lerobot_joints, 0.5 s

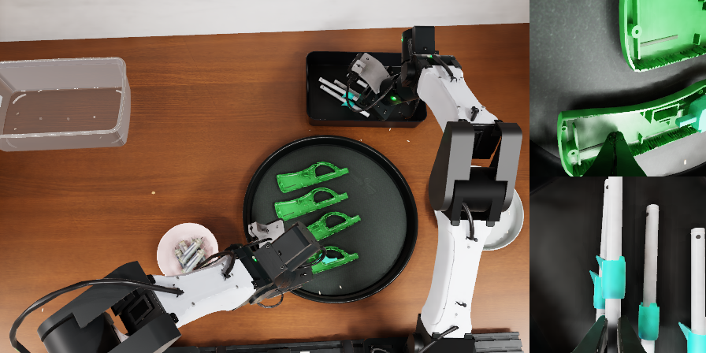R joints -3 140 110 -43 -25 -52, 539 -212 34, 31 40 -86, 79 -61 0, 8. L joints -57 95 40 -10 5 -74, 164 -39 20, 13 -39 -91, 24 -88 41, 0. Camera 21 28 897, 37 -1 -93, -4 -100 0
{"right_j1.pos": -3.0, "right_j2.pos": 139.5, "right_j3.pos": 109.9, "right_j4.pos": -42.6, "right_j5.pos": -24.8, "right_j6.pos": -52.3, "right_grip.pos": 8, "left_j1.pos": -57.5, "left_j2.pos": 95.4, "left_j3.pos": 39.6, "left_j4.pos": -10.2, "left_j5.pos": 4.7, "left_j6.pos": -74.2, "left_grip.pos": 0}

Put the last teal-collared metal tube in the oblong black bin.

{"right_j1.pos": -3.9, "right_j2.pos": 139.3, "right_j3.pos": 110.3, "right_j4.pos": -42.1, "right_j5.pos": -24.9, "right_j6.pos": -51.0, "right_grip.pos": 2, "left_j1.pos": -57.8, "left_j2.pos": 95.6, "left_j3.pos": 39.4, "left_j4.pos": -10.7, "left_j5.pos": 4.1, "left_j6.pos": -74.8, "left_grip.pos": 0}
